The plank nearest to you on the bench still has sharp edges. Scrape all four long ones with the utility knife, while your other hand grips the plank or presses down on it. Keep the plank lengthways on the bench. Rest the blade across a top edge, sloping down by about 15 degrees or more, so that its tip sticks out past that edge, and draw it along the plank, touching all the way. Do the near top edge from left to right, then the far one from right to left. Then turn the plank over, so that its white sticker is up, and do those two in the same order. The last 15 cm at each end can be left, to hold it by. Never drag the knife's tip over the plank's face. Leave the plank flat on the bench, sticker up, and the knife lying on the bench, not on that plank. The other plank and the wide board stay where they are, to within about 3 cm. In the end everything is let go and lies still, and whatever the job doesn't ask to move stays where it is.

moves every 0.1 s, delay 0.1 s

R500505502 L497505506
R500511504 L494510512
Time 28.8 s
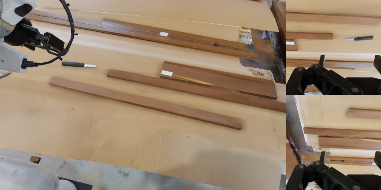C555 R620596312512589544402502521088e571550171 L431594357511588546403501523088e410549210

R501520508 L488520525499499500500
R502528513501499500500 L482528536499498501500
R503536517502494501500 L475537548495493503500
R504542519502490502500 L470543556491489504500
R504545521503483503500 L468544559487483505493
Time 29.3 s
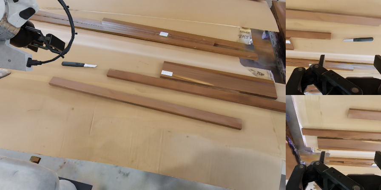C555 R620605315511588546402502518088e574548173 L427604366511589544402503518088e412541220

R502545522504478504500 L467540563484478505493
R501543523506474504500 L468536563481474505490
R501541523506472505500 L471533563480472504500
R501539522507471505495 L473531561479471503494
R501537521507470505495 L475530557478470501500
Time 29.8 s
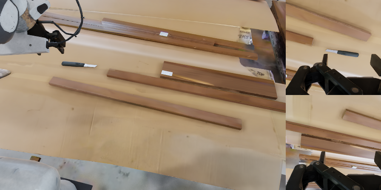C555 R621622321491585551401497488088e590542179 L416619384500597525401504487079e419526251

R501535521507470505495 L476529555478469498494
R502532522507470505500 L478528553478468496500
R504530523507470504500 L480527552479468492495
R505529523507470504500 L481527552479467490500
R505530522506470503500 L481527552480467488500
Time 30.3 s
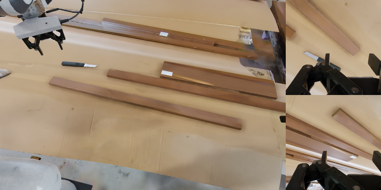C555 R621635326466579551413494451083e614542188 L407631398502600498413501450071e421527286

R504530520506469504500 L481527552481467487500
R504530519506469504500 L482527552482467486500
R504530519506469504500 L482528552484467485500
R503530520506470504500 L482528552485467484500
R502531520507470504500 L482529552486468482500
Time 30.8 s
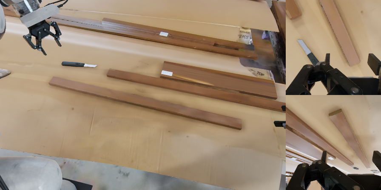C555 R622648331444573539439495421083e635546204 L400642412525595483441501419071e417540315

R500532520507471505500 L482529552488469481500
R498534520507471505500 L482531553490469481500
R495534520507476506500 L481534554492471482500
R492533521507481506500 L482536555493473482500
R490531520506488506500 L485536551496480486500
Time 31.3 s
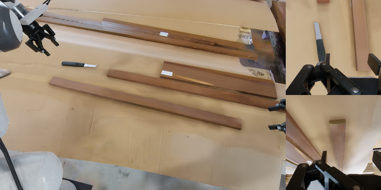C555 R622663336433571522467498406083e648554220 L392655427553584487476500403071e405562333

R488528518505493506500 L486536548497487490500
R488523515504496505500 L491531539499493494500
R489519514504498504500 L495526533499496496500
R490516513504499503500 L498520526500497497500
R490513513504499502500 L500515520500498498500
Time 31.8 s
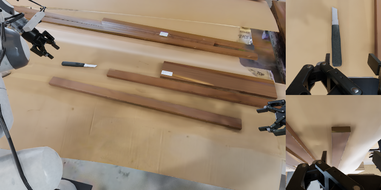C555 R618672339430569519472498404083e655562227 L386670438560580491486499401071e396582340

R493509511503499502500 L501506514501498498500
R494505510503499502500 L501499510501498498500
R497502509503500502500 L502494508500498497500
R498501509503500501500 L502491507500498497500
R498501509503500501500 L502492507500498497500
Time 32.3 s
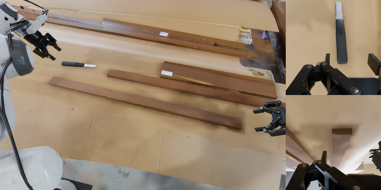C555 R617674339429568519472498404083e656564228 L386673440560580491486499401071e395590342

R498501509503500501500 L501495506501498498500
R497501508503500502500 L501498504
R497500507502500502500 L501500502
R498500505
R499500502
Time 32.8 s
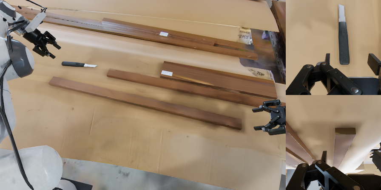C555 R616674341428567520473500404083e657566228 L386671442561579493488500401071e394592342

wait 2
R501500498
R501500498
R501500498
R501500498
R501500498
R501500498
R501500498
R496506499 L503507499500500499500
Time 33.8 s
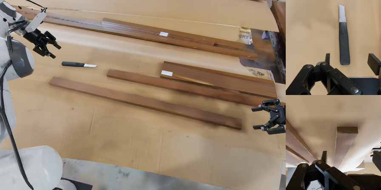C555 R616674342428566521472500404083e658568229 L386671442561579493488500401071e394592342

R491513501 L507515498499500498500
R482525503 L513528496499499495500
R474534506 L518541495499499493500
R471536507 L520545495499499494500
R470533507 L519544495500499496500
